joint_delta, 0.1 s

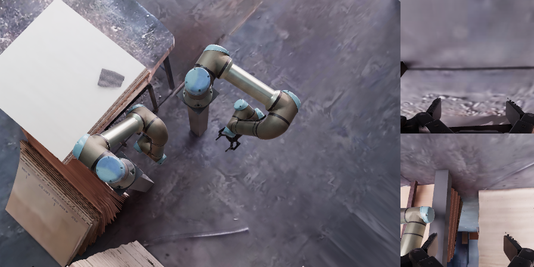R joints -79 9 108 -168 -150 134, -240 -229 -417, 14 91 -39, -99 15 -1, 88. L joints 5 46 59 -198 -57 -84, 307 -6 -735, 55 0 -83, 0 100 0, 88. Camera -397 125 1797, 13 -14 -98, -73 -68 0

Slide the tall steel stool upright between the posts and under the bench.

L505500498498501505500
